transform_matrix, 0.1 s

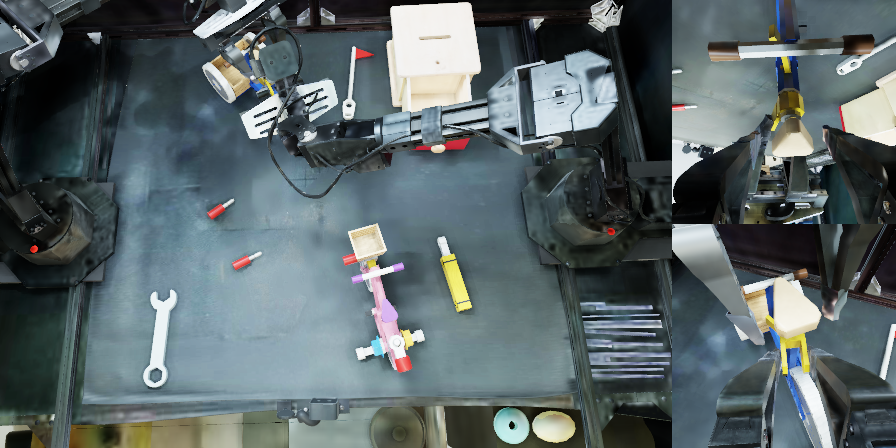R 203 66 143, 80 32 -51, 37 -93 -1, 21. L 226 74 165, -39 -32 -86, 64 -77 -1, 53. Camera -290 -27 914, 30 0 -95, -3 -100 -1
right matrix: 0.474 0.373 0.798 0.203 0.185 -0.928 0.324 0.066 0.861 -0.006 -0.508 0.143; gripper: 0.021
left matrix: 0.659 0.642 -0.392 0.226 0.557 -0.766 -0.320 0.074 -0.506 -0.008 -0.863 0.165; gripper: 0.053

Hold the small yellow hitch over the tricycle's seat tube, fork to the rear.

right matrix: 0.474 0.373 0.798 0.203 0.185 -0.928 0.324 0.066 0.861 -0.006 -0.508 0.142; gripper: 0.000
left matrix: 0.658 0.645 -0.390 0.232 0.556 -0.764 -0.327 0.081 -0.509 -0.002 -0.861 0.183; gripper: 0.054
